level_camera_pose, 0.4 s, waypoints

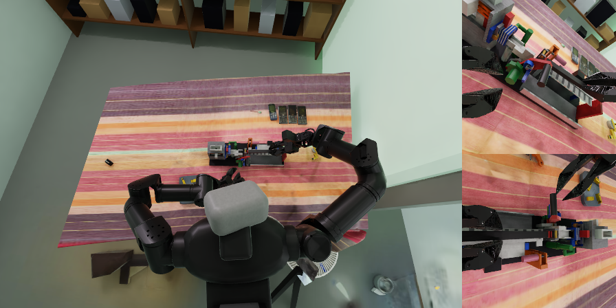R 199 1168 380, -64 77 1, 2 0 100, 16. L 14 1194 269, 36 67 65, 54 42 -73, 21. Camera 1286, -1 96 30, 100 2 0
R550792345436577501502500600016 L503799317536567565554542427021

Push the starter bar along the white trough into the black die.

R546796345431572501502500600000 L503799317536567565554542427022
